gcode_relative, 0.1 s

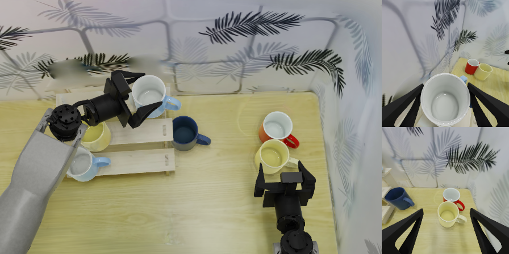R 436 -256 205, 92 -2 -40, -1 -100 2, 89. L 624 48 270, 42 -85 -31, -89 -45 1, 81. Camera 252 -27 1292, 26 -2 -96, -5 -100 0

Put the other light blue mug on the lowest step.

T1 G91 G1 X0.0 Y0.0 Z0.0 A0.0 B0.0 C0.0 S89.2
T2 G91 G1 X-8.4 Y0.7 Z3.1 A0.0 B-0.1 C3.0 S65.3
